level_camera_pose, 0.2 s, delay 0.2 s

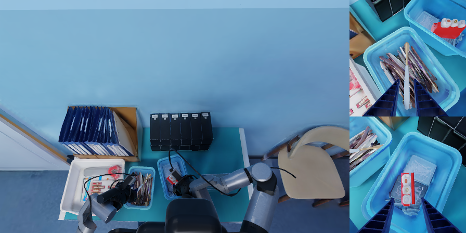R 1 1183 252, -41 82 40, 71 0 71, 48. L -225 1166 220, 36 81 47, 80 0 -60, 27. Camera 1343, -1 87 49, 100 1 0
R500796313459582540571500571048 L444791305536581547580500440027

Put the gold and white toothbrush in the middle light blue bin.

done
